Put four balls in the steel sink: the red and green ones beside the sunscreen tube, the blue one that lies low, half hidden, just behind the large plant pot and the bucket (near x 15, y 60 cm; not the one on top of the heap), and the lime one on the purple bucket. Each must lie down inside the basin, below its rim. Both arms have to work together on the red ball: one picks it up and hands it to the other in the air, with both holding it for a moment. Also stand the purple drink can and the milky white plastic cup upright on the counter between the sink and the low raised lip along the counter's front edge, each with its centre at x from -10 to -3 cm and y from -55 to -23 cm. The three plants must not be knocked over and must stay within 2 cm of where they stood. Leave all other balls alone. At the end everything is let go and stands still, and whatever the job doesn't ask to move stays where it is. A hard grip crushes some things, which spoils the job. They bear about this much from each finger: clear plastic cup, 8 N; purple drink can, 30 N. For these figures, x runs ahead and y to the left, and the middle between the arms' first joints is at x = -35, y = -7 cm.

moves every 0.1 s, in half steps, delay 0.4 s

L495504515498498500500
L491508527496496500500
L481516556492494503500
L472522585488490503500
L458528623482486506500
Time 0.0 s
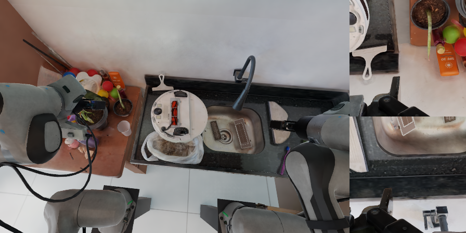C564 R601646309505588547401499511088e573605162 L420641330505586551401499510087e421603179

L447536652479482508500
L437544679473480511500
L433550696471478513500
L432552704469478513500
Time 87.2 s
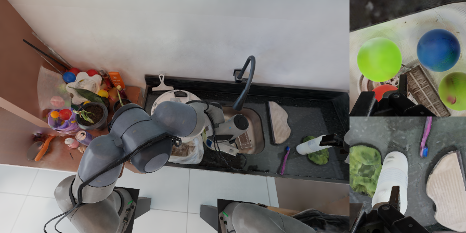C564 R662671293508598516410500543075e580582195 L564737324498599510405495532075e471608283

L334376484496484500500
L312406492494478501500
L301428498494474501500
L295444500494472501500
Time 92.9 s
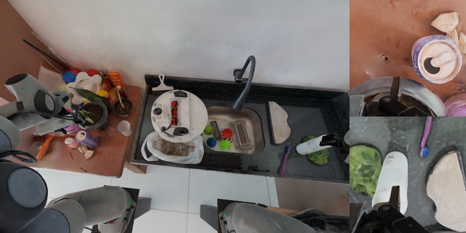C564 R662671293508598516410500543075e580582195 L374702321507599485409500459087e419577240

L505570491
L506550495502494496500
L506532499502494496500
L506520501502494496500
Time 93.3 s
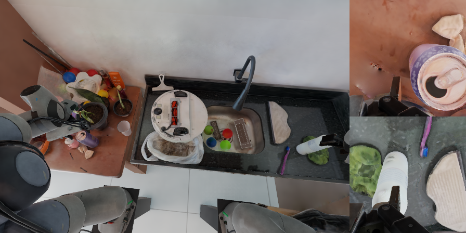C564 R662671293508598516410500543075e580582195 L374714319505599484408498460087e417578247

L506514503504496496500
L506514503504496496500
L506514503504494496500
L504514500
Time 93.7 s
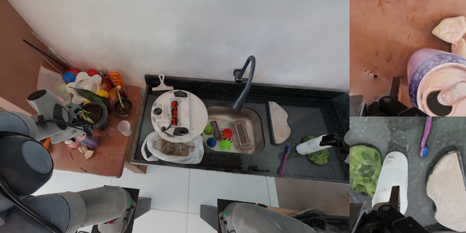C564 R662671293508598516410500543075e580582195 L374719318505598483408498460087e416578250

L504512498
L502508500
L502504502
hold
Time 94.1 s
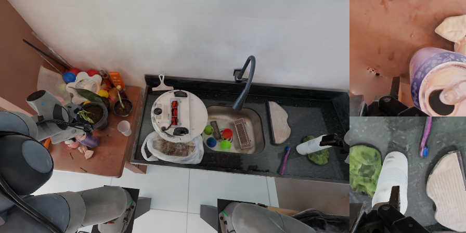C564 R662671293508598516410500543075e580582195 L374719319507599485409500458087e416578251

hold
hold
hold
hold
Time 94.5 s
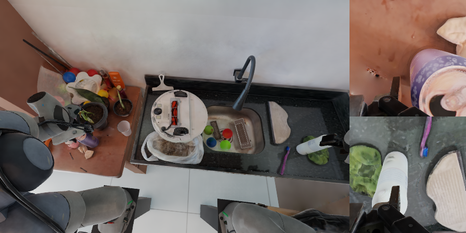C564 R662671293508598516410500543075e580582195 L374721319507599485409500458087e416578252

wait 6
L498498500500500500479
L500498500500500500479
L500498500500500500480
hold
hold
hold
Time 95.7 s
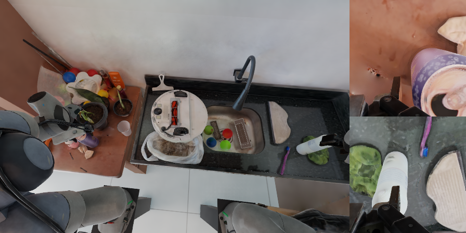C564 R662671293508598516410500543075e580582195 L374721319507599485409500458069e416578252

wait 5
L500486496
L500474496
L499448492
L501422490
L499394488
L496376484
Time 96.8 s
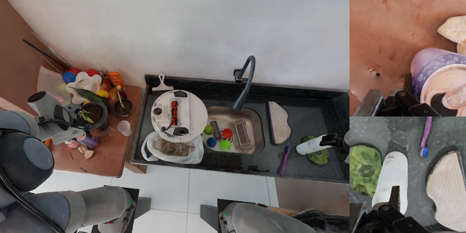C564 R662671293508598516410500543075e580582195 L374720319507599485409500458066e416578251

L494378482
L492388481499498508500
L490416481499498508500
L488440483497498508500
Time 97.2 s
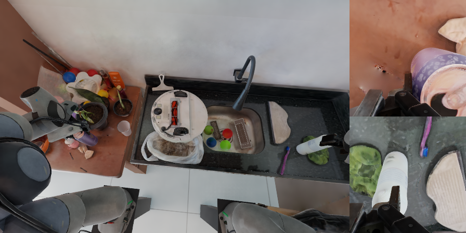C564 R662671293508598516410500543075e580582195 L375709320510598485409503459066e417577244

L486466485497498510500
L487484487495498511500
L487492487495498511500
L487494487493498511500
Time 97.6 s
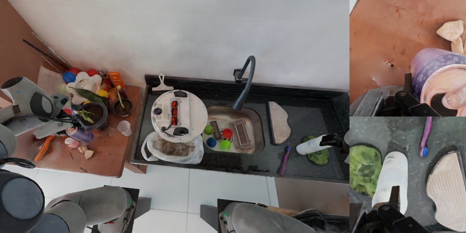C564 R662671293508598516410500543075e580582195 L376695319511598487409505459066e419577234

L487494487493498511500
L487494487495498509500
L489494489497498506500
L489494491
L493494495
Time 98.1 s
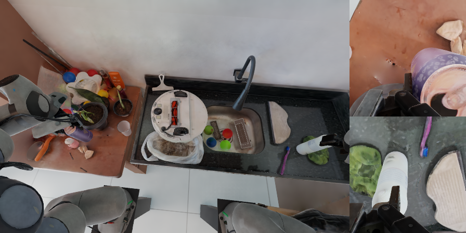C564 R662671293508598516410500543075e580582195 L376694319510599486409503459066e420577232

L498494496
L500496500
hold
hold
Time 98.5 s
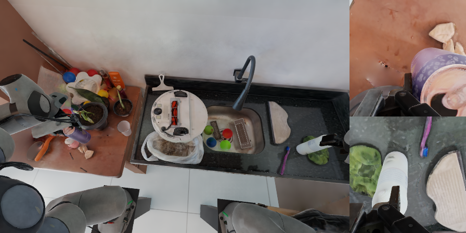C564 R662671293508598516410500543075e580582195 L374693317507598484409500458066e420577232

hold
hold
L514498503
L529494507
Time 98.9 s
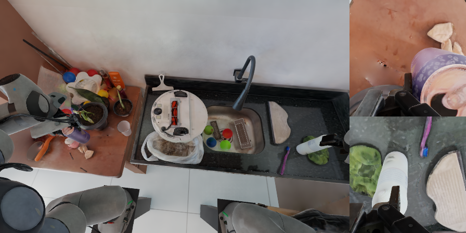C564 R662671293508598516410500543075e580582195 L374693317507599485409500458066e421577231

L556484515
L581476522
L616466531
L642462538
L670460537504498496500
L684462534503498494500
L693470523503500492500
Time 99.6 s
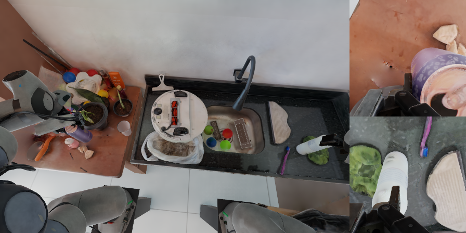C564 R662671293508598516410500543075e580582195 L382690320505598483409497459066e422577229

L696476513503500492500
L697486499503498492500
L698494489501498492500
L697500479501498492500
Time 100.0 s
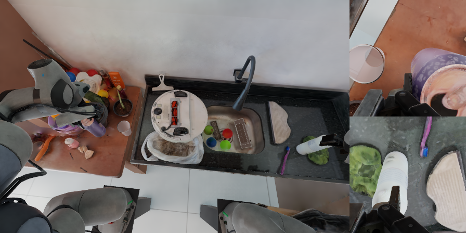C564 R662671293508598516410500543075e580582195 L406683325503599483409496459066e425578225

L696504473501500490500
L694506469501500490500
L692506471501498490500
L692506473501498490500
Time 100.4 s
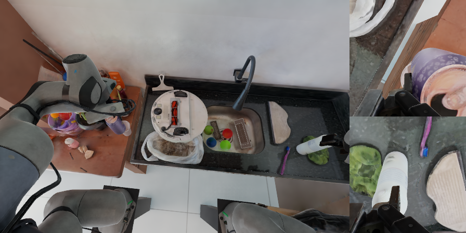C564 R662671293508598516410500543075e580582195 L435680326503599484409496458066e426578222

L695504479501498490500
L699504484499498490500
L704506488497498490500
L708510492495498490500
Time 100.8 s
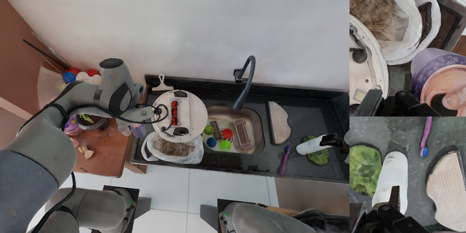C564 R662671293508598516410500543075e580582195 L462680320503599484409496459066e428579221

L712514493493500489500
L716516493491500489500
L718516493489498489500
L720518488489498489500
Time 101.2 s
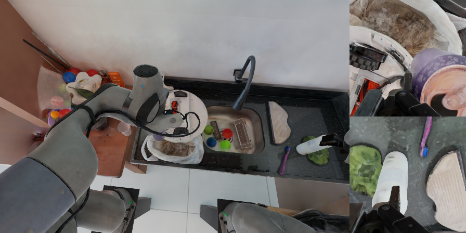C564 R662671293508598516410500543075e580582195 L488679315502599488409497458066e430578223

L718520489489498489500
L712528487491500493500
L710534485491500495500
L709544479491500495500
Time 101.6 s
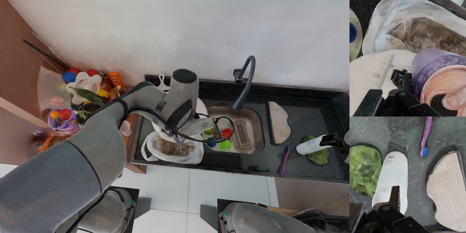C564 R662671293508598516410500543075e580582195 L516679311504599488409499458066e436578235

L710554473489500493500
L708566467489500493500
L705578462489500495500
L697586457489500495500
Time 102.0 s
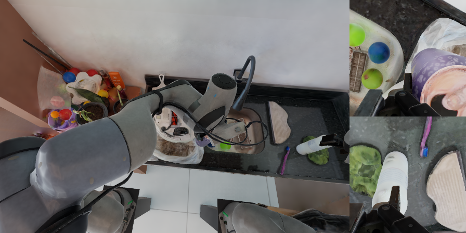C564 R662671293508598516410500543075e580582195 L547680306504599489409500458066e446581253

L692592453490498497500
L665598462492498497500
L642604470494498499500
L599604484494498499500
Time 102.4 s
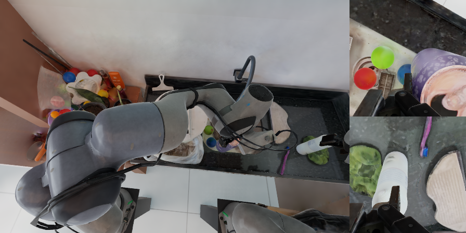C564 R662671293508598516410500543075e580582195 L570686300506599488409500459066e458589266

L570600495
L543594504
L527588507
L521580506
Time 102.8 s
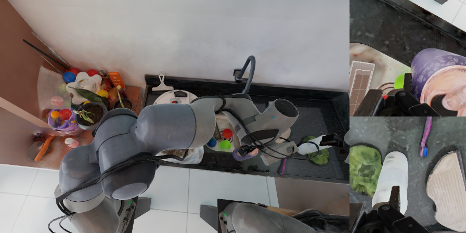C564 R662671293508598516410500543075e580582195 L590697292506599486409500459066e471600273

L518574502
L518560500
L516550498
L516542498
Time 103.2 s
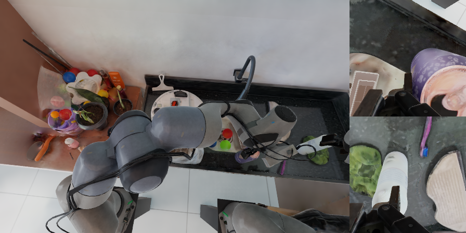C564 R662671293508598516410500543075e580582195 L593706293507599485409500458066e476606276

L514536499
L514536499
L514536499
L514534497
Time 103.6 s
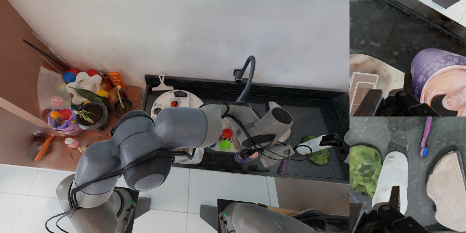C564 R662671293508598516410500543075e580582195 L593709293507599484409500458066e478607277

L512526497
L508514499
L504506502
L498504502
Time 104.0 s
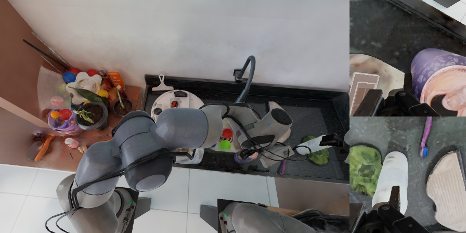C564 R662671293508598516410500543075e580582195 L594712293507599485409500458066e478608276

L496504500
L496504498
L498502498
L498502498
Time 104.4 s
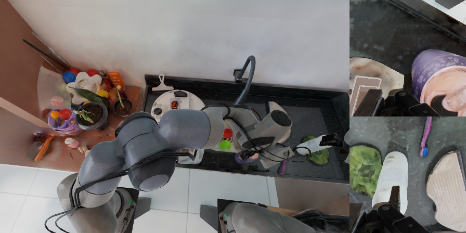C564 R662671293508598516410500543075e580582195 L595713293508599485409501458066e480610277

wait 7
L498498500500500500521
L498498500500500500521
L498496500500500500520
L500492500500500500507
